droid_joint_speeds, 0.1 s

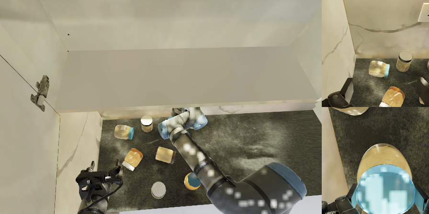R joints -67 -117 -87 -63 95 119, 657 -115 143, 2 10 -99, -99 11 -1, 75. L joints -64 -35 -135 -45 69 14, 371 203 419, 84 1 -55, 1 -100 0, 87. Camera 194 27 1109, 51 -7 -86, -7 -100 3

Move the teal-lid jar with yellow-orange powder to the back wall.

[0.04, -0.12, -0.02, 0.42, -0.09, 1.79, 0.35, 0.00, 0.00, 0.00, 0.00, 0.00, 0.00, 0.01]
